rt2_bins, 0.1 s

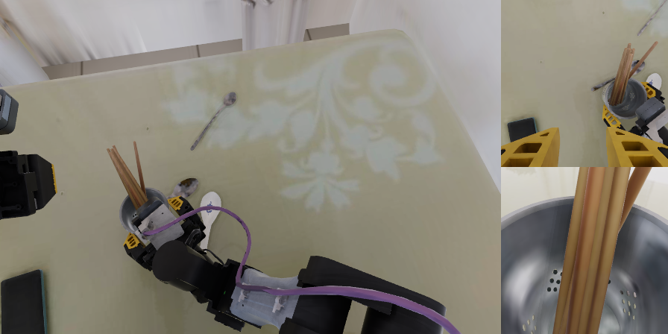R 285 183 63, 73 58 -36, 63 -78 0, 77. L 277 274 303, 45 -1 -89, 1 -100 2, 28. Camera 97 19 698, 40 -4 -92, -9 -100 0

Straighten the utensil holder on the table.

0 127 126 128 128 128 128 50 128 128 128 128 128 128 179
